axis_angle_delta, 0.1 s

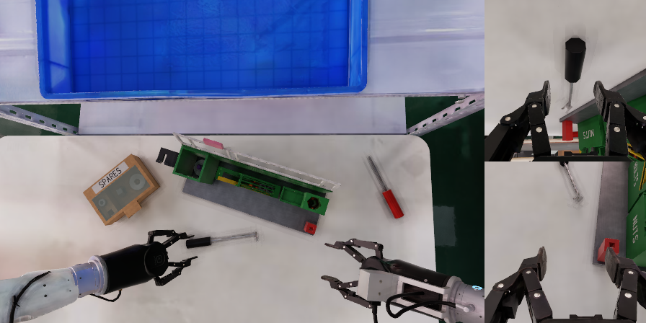R 335 -105 119, 7 74 -67, 100 -9 0, 61. L 336 214 54, 12 -55 -83, 98 21 1, 46. Camera 470 4 870, 10 11 -99, 5 -99 -11

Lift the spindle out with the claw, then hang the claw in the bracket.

right position: 0.0 0.0 0.0; rotation: -0.31 -0.77 0.55 0.1; gripper: 6.2
left position: -0.1 -0.3 -0.4; rotation: -0.32 0.94 -0.13 0.3; gripper: 4.6
